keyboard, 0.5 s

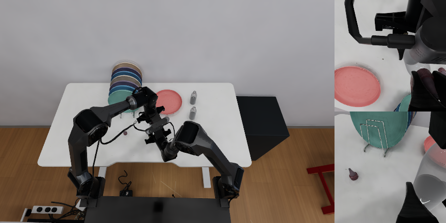R -81 910 446, -39 46 80, 90 0 44, 38. L -83 823 449, 0 100 1, -86 0 -50, 21. Camera 1011, -1 85 53, 100 1 0

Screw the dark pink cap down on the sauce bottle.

R> a1 r1 w1 x38 L> r4 k1 q32 l1 z13
